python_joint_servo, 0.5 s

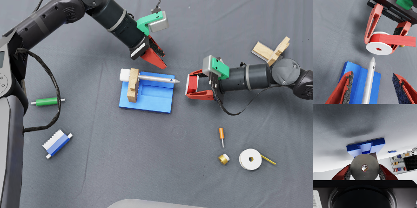R joints 14 151 -99 43 -37 -66, 456 -30 70, -5 89 -46, -98 5 21, 54. L joints -25 167 -132 -44 73 46, 501 60 123, -32 -71 -62, -80 -15 58, 46. Camera 206 41 921, 22 2 -97, 9 -100 0
right.servo_j([0.239, 2.633, -1.729, 0.746, -0.651, -1.158])
right.gripper.move(0.054)
left.servo_j([-0.444, 2.911, -2.303, -0.766, 1.266, 0.801])
left.gripper.move(0.046)

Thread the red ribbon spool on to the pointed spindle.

right.servo_j([0.232, 2.649, -1.749, 0.767, -0.638, -1.225])
right.gripper.move(0.013)
